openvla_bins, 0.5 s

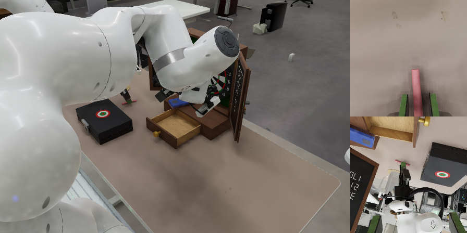R -21 -84 867, -37 20 91, -68 61 -41, 72. L -224 -79 1322, 30 68 66, 45 51 -73, 26. Camera 720, 0 -82 -58

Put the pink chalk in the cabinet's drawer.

128 128 128 128 128 128 225 129 131 131 128 128 129 0
